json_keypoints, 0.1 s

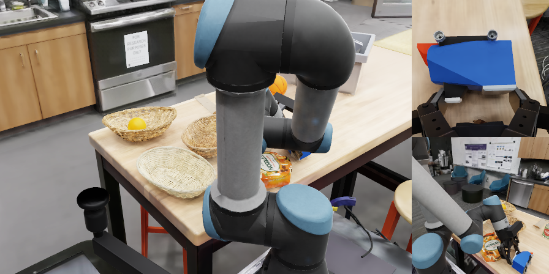R 233 -292 34, -10 -56 -83, -99 17 1, 69. Camera -331 629 701, 60 -61 -51, -71 -70 0
{"arm": {"points": [244.9, -225.3, 132.7, 276.6, -299.4, 33.2, 188.8, -284.4, 34.0]}}

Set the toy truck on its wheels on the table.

{"arm": {"points": [242.3, -259.2, 168.0, 260.4, -306.9, 56.6, 211.5, -300.8, 56.9]}}
